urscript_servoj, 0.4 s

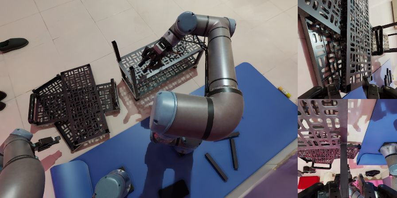R joints 50 -94 100 -49 -52 -144, 404 -182 352, -4 84 -54, -100 0 7, 39. L joints 122 -73 112 -96 -135 232, 369 403 123, 3 -81 -59, -9 -59 80, 48. Camera -2 24 1003, 34 -20 -92, -51 -86 0
servoj([0.8644, -1.6383, 1.7370, -0.8605, -0.9154, -2.5145]) # right
rq_move(141) # right
servoj([2.1344, -1.2662, 1.9593, -1.6704, -2.3505, 4.0467]) # left
rq_move(115) # left

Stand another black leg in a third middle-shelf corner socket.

servoj([0.7643, -1.7218, 1.9780, -1.1765, -1.2331, -2.1074]) # right
rq_move(113) # left
